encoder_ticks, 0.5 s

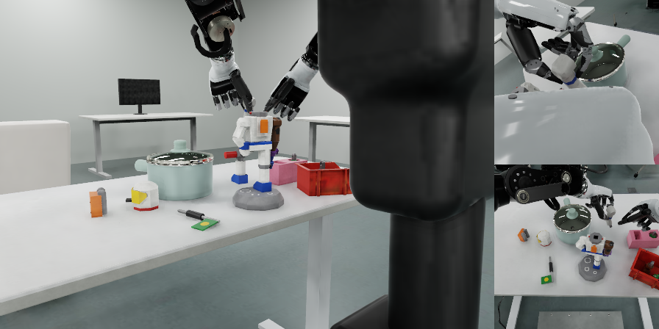R joints 103 -39 -21 95 -3 -18 -36, 465 -127 203, 29 87 -40, 79 -45 -42, 42, tips -68 128 182, -66 183 195, -65 125 142, -84 131 131, -103 137 119. L joints -101 4 13 -53 37 -17 14, 479 -87 212, -32 -59 -74, 91 -41 -6, 20, tips 38 115 195, 42 170 209, 45 124 155, 66 127 146, 87 134 139. Camera -271 556 254, 75 -64 -18, -65 -76 0
3220,1602,1811,3124,2014,1841,1644,42,-68,128,182,-66,183,195,-65,125,142,-84,131,131,-103,137,119,900,2099,2199,1440,2467,1859,2203,20,38,115,195,42,170,209,45,124,155,66,127,146,87,134,139

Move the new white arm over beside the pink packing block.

3245,1599,1906,3134,2416,1576,1590,49,-68,129,181,-66,182,195,-65,125,142,-84,131,131,-103,137,119,911,2100,2171,1442,2493,1850,2215,0,38,115,195,42,170,209,45,124,155,66,127,146,87,134,139
